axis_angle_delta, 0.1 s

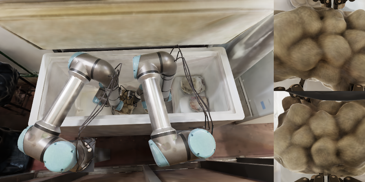R 402 -16 161, -12 32 -94, 97 -18 -18, 7. L 437 116 155, -18 -23 -96, -98 16 14, 67. Camera -16 -27 1529, 36 -2 -93, -9 -100 -1

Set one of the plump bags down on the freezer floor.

right position: 0.7 2.6 0.1; rotation: 0.83 -0.42 0.36 1.1; gripper: 0.7
left position: 0.3 1.5 0.0; rotation: -0.91 -0.25 -0.34 0.6; gripper: 6.8
